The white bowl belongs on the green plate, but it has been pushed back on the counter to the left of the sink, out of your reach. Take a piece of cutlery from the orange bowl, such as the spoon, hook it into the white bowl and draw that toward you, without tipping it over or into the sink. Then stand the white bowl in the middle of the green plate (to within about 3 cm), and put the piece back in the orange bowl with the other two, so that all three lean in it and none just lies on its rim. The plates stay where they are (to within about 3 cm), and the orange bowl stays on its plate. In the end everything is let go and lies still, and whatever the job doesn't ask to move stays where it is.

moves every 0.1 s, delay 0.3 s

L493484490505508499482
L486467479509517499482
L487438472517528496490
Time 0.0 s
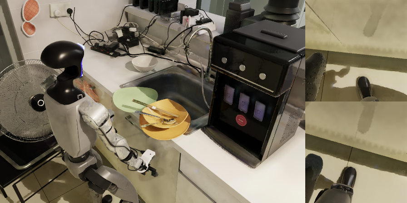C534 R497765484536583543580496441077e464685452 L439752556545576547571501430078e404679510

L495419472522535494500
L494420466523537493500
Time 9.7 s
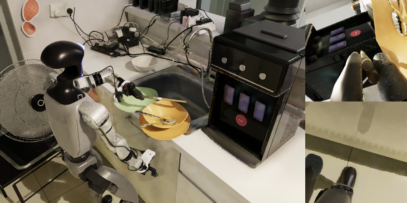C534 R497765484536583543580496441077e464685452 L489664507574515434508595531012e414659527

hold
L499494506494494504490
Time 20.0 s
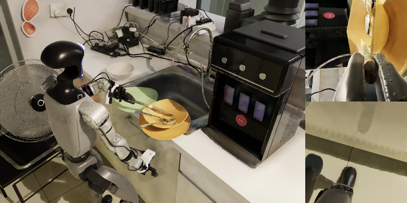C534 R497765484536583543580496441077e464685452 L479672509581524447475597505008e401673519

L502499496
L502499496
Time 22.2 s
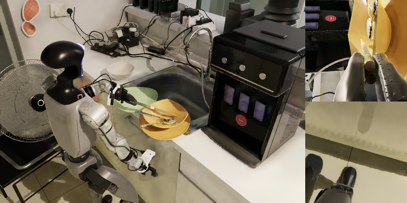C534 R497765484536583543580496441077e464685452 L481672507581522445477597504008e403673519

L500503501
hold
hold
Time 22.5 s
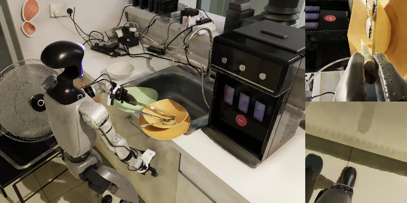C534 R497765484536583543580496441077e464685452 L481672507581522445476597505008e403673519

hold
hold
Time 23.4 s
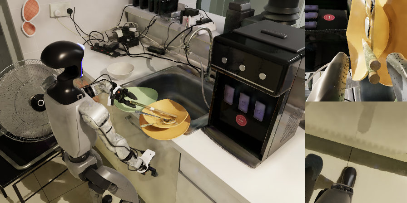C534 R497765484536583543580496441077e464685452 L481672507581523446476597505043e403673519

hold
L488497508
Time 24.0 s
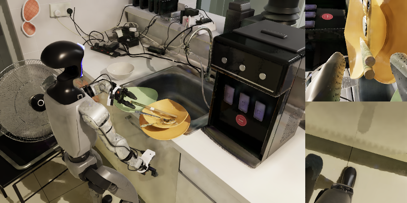C534 R497765484536583543580496441077e464685452 L477673510581525447474596505043e400673520

L481479547487474508500
L486479548485470509500
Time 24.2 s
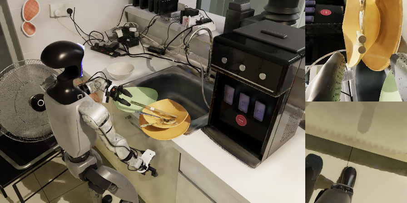C534 R497765484536583543580496441077e464685452 L471672516583525450471596501043e394672521

L486482550484468510500
L485483551484467511500
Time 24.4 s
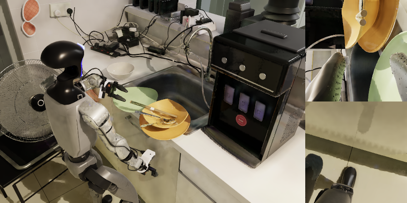C534 R497765484536583543580496441077e464685452 L468670522587527458468595494043e390671522

L484485551484467512500
L483489552484467510500
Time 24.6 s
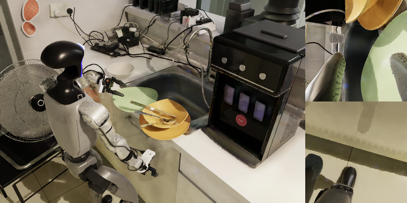C534 R497765484536583543580496441077e464685452 L465667532592530475464590475043e386671521

L483493551484467509500
L482499551483466507500
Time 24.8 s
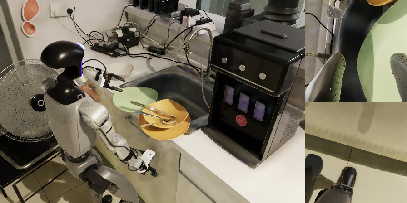C534 R497765484536583543580496441077e464685452 L462665541593536491464584460043e384670522

L482502551484466506500
L481505551483465505500
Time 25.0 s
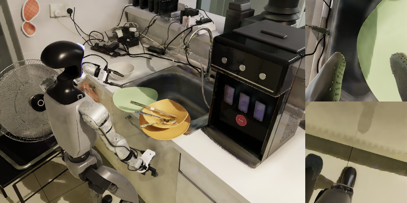C534 R497765484536583543580496441077e464685452 L460664549592540503468577445043e385669523

L481506550483465505500
L481509549482465506500
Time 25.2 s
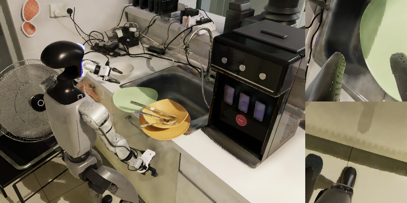C534 R497765484536583543580496441077e464685452 L458664557588545516477569432043e386667524

L480510549482465507500
L481510543485469506500
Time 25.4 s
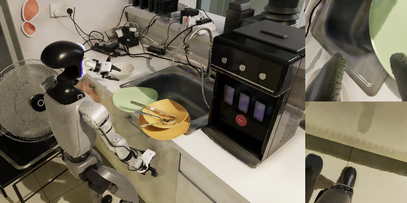C534 R497765484536583543580496441077e464685452 L455664565583549528490562422043e389666526

L482510537487473505500
L487507522493484504500
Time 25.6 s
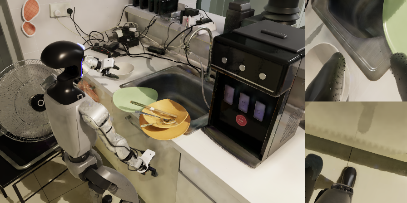C534 R497765484536583543580496441077e464685452 L454665571577554536500555417043e391664528

L492502512498492502500
L495499505501497501500
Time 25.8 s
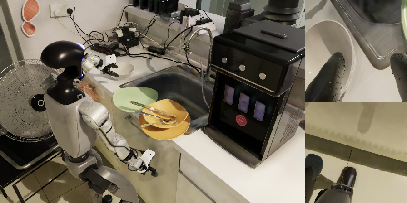C534 R497765484536583543580496441077e464685452 L451667577568560542513547413043e395661530

L496496505
L496496505
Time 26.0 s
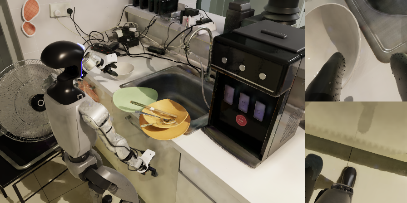C534 R497765484536583543580496441077e464685452 L450668580563563545520543412043e397659531

L496496504
L497496504
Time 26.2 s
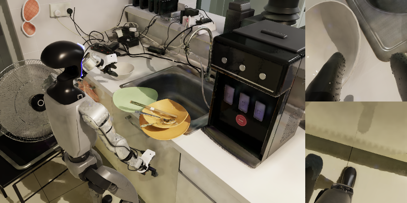C534 R497765484536583543580496441077e464685452 L450669581563564545520542412043e397659531

L498497502
L499497501
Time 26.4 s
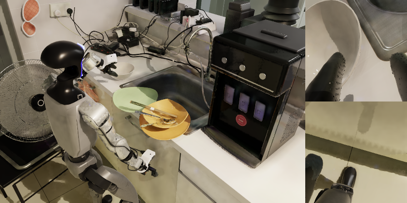C534 R497765484536583543580496441077e464685452 L449669581562564546521543412043e397659531

L500498501
hold
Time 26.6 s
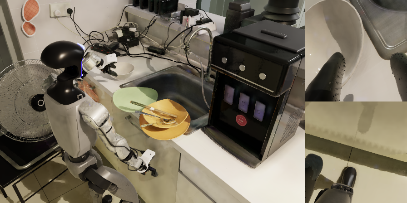C534 R497765484536583543580496441077e464685452 L449669581562564546521543412043e397659531

hold
hold
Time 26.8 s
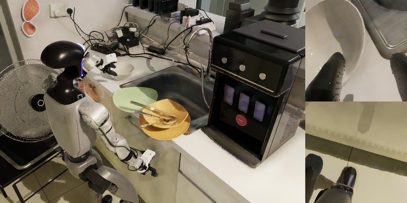C534 R497765484536583543580496441077e464685452 L449668582562563547521544413043e397659531

L506509506
L512518512
L518527518
L522531519
L521527516
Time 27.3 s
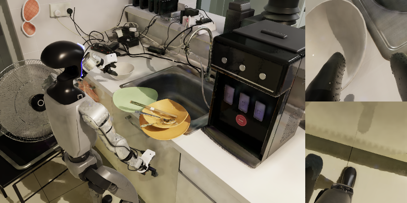C534 R497765484536583543580496441077e464685452 L449669583562563548522545413043e398659531

L517523513
L511513506
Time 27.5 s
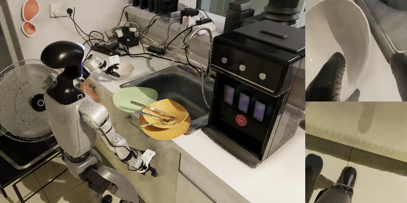C534 R497765484536583543580496441077e464685452 L453675588561563549522546414043e402659531

L507508500
L504503497
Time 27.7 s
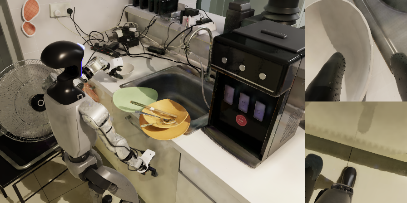C534 R497765484536583543580496441077e464685452 L456679591560563549522546414043e405658531

L504501496
L504502496
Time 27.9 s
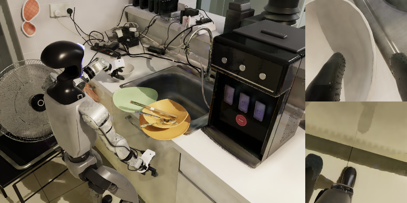C534 R497765484536583543580496441077e464685452 L457680591560563549522545414043e406658531

L504502496
L503502497
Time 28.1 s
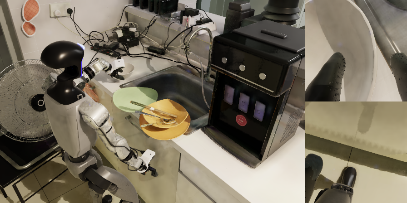C534 R497765484536583543580496441077e464685452 L457680592560563549522546414043e406658531

L502501498
L501501499
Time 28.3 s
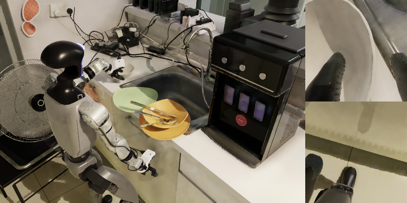C534 R497765484536583543580496441077e464685452 L457680591561563548522545413043e406658531

hold
hold
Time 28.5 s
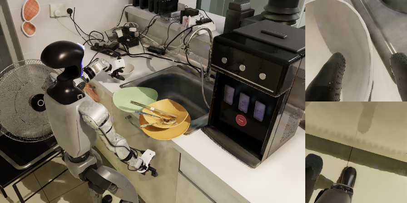C534 R497765484536583543580496441077e464685452 L457680591561563548522545413043e406658531

hold
L500500500500500500460
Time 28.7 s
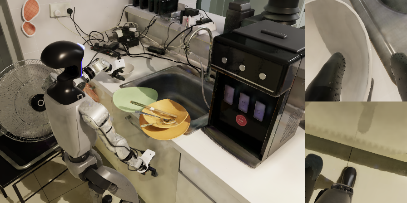C534 R497765484536583543580496441077e464685452 L458680591561563548522544413043e406658531

L500500500500500500460
L500500500500500500471
L500500500500500500492
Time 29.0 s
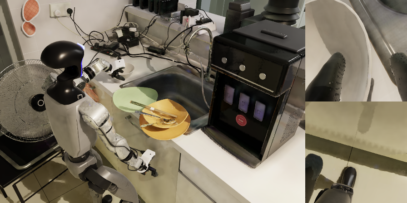C534 R497765484536583543580496441077e464685452 L458680591561563548522545413029e406658531

hold
hold
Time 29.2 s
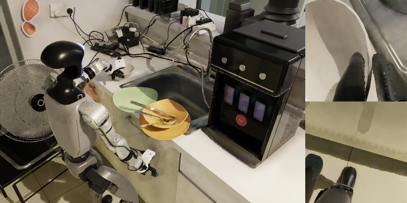C534 R497765484536583543580496441077e464685452 L458680591561563548522545413005e406658531

hold
hold
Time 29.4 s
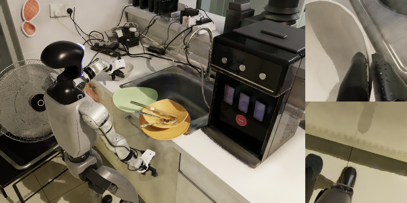C534 R497765484536583543580496441077e464685452 L458680591561563548522545413005e406658531

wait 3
L500489498
L501479495
L503467486500502500496
L506458479502504500496
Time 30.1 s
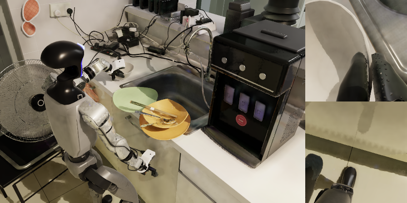C534 R497765484536583543580496441077e464685452 L458680590561563547521544413005e406658531

L509466461504509500496
L511480447504513499496
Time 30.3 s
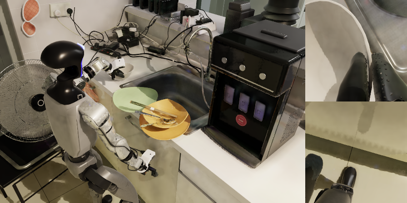C534 R497765484536583543580496441077e464685452 L458677587562565544520540411005e406657531

L514488438504517499496
L514490437504517499496
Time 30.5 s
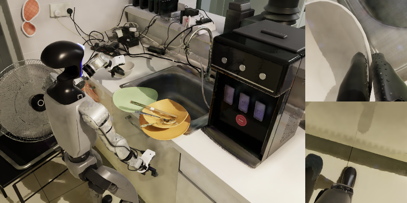C534 R497765484536583543580496441077e464685452 L460671582564565541516541410005e405657531

L514491436503518498496
L513493436503517498496
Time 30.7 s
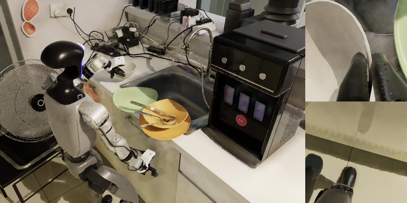C534 R497765484536583543580496441077e464685452 L461671573567565536509541409005e404659530

L513494437502517498496
L513495437502517499496
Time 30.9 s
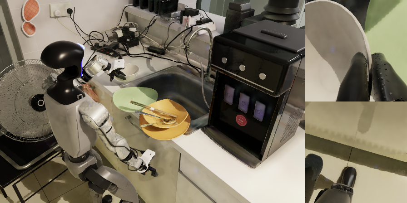C534 R497765484536583543580496441077e464685452 L465669558571565526496541409005e402662529

L511502446502514499496
L510509454503511498496
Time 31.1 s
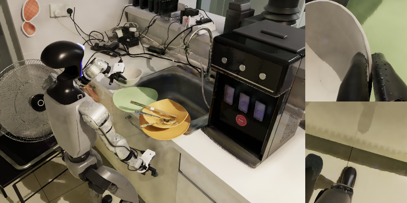C534 R497765484536583543580496441077e464685452 L467669546574564518485542410005e403663528

L506518473502505498496
L504522488502501498496
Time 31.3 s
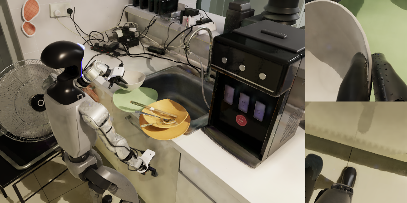C534 R497765484536583543580496441077e464685452 L469669535576565510476541412005e404663528

L503519499503498498496
L503513502504499497496
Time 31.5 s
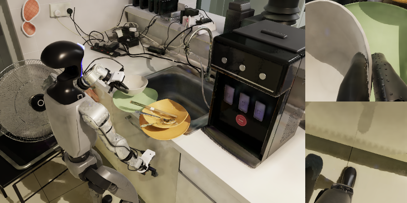C534 R497765484536583543580496441077e464685452 L470673528576565504470541414005e405666525

L503506505504498498496
L501502505
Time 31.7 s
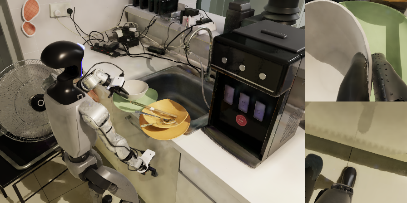C534 R497765484536583543580496441077e464685452 L470677526576565504470540414005e404669523

L500501504
L500501504
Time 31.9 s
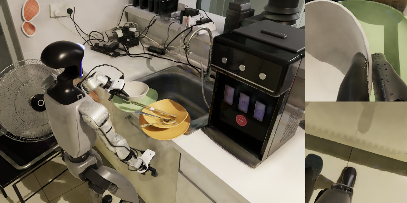C534 R497765484536583543580496441077e464685452 L471678526577563506471544415005e403671522

L500501504
L500501504
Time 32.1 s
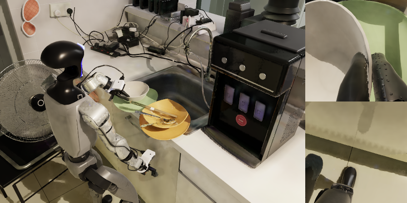C534 R497765484536583543580496441077e464685452 L471678526577563506470544415005e403671521

L500501504
L500501503
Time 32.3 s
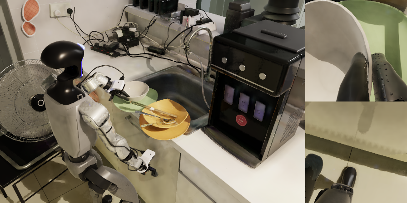C534 R497765484536583543580496441077e464685452 L471678526577563506471544415005e403671521

L500501502
hold
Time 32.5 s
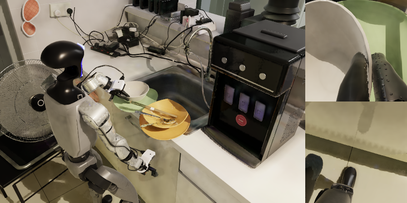C534 R497765484536583543580496441077e464685452 L471678527577563507471544415005e403671521

hold
hold
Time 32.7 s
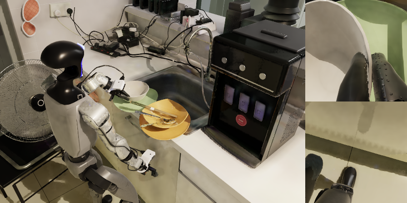C534 R497765484536583543580496441077e464685452 L471678527577563507472544415005e403671521

hold
L499500500499500500536
